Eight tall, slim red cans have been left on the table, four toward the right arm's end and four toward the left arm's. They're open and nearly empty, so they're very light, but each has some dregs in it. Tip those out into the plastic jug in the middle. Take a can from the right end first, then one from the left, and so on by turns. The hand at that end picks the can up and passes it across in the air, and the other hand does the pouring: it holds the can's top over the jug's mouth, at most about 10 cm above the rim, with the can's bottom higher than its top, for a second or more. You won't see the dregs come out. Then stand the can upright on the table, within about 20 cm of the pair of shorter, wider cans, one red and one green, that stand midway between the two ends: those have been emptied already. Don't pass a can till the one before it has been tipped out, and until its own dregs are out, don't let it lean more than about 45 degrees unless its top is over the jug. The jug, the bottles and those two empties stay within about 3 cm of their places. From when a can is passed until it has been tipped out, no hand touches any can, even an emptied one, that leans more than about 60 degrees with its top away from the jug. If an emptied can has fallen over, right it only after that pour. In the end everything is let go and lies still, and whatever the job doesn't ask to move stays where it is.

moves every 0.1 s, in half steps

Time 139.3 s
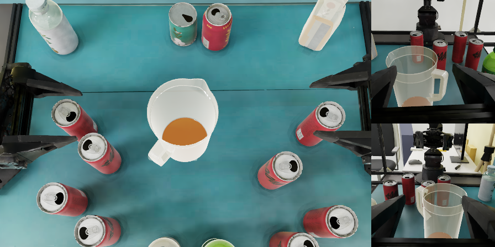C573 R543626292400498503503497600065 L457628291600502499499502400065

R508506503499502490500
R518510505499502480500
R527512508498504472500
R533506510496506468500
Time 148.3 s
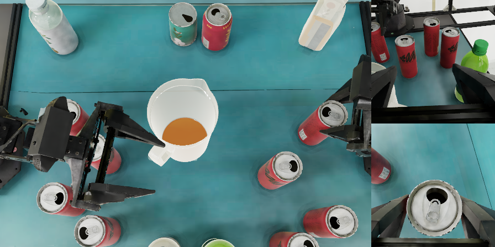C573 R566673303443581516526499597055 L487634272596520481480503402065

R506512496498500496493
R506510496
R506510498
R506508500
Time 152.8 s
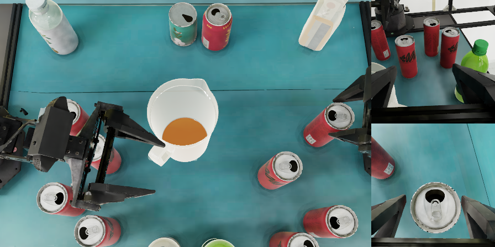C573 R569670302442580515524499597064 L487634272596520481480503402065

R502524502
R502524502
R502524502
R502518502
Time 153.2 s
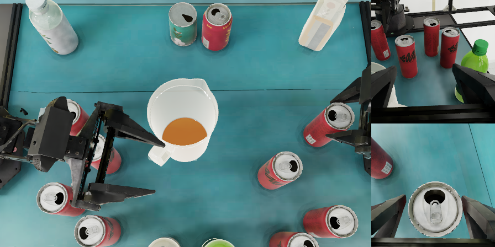C573 R569672302442580515524499597064 L487634272596520481480503402065

R502512502
R504510502
R504508502
R504508502
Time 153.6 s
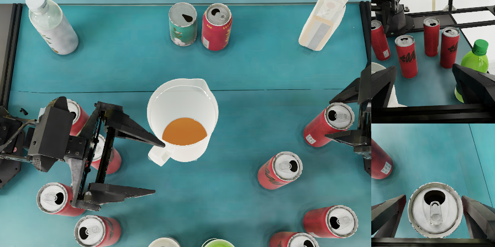C573 R569673302442580515524499597064 L487634272596520481480503402065

R504508500
R504506502
R502504502
hold
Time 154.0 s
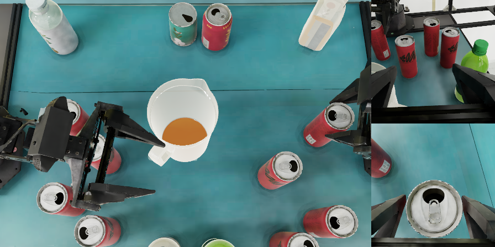C573 R569674302442580515524499597064 L487634272596520481480503402065

hold
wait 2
R504506498500502498500
R506512498498502496500
R506516496
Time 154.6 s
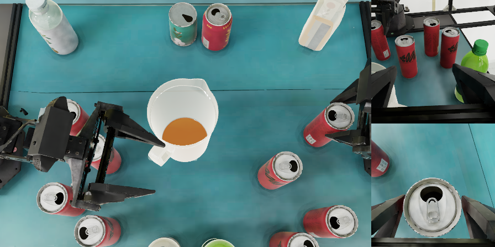C573 R570675302443581516526499597064 L487634272596520481480503402065

R506516496498498494500
R504510496500498496479
R502504498500500498479
R502502498500500500487
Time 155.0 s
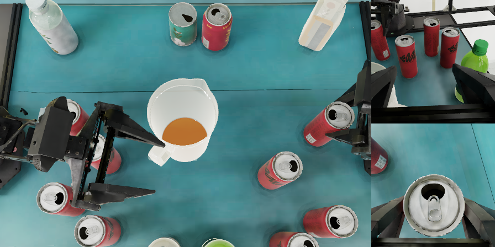C573 R570676302445582516526499596055 L487634272596520481480503402065

R500502496500498500489
R500502496500498500489
R500502496500498500489
R502496496
R502490498
